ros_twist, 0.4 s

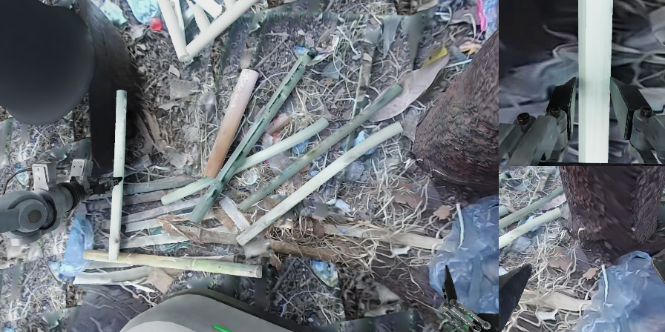R 292 -330 210, 76 23 -60, 27 -96 -3, 101. L 237 518 41, 30 7 -95, 23 -97 0, 28. Camera 334 -112 851, 4 30 -95, 25 -92 -28

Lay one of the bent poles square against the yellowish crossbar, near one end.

right_twist: {linear: {x: 0.000, y: 0.000, z: 0.000}, angular: {x: 0.00, y: 0.00, z: 0.00}}
right_gripper: {position: 0.101}
left_twist: {linear: {x: 0.000, y: 0.006, z: -0.008}, angular: {x: 0.00, y: 0.00, z: 0.00}}
left_gripper: {position: 0.001}
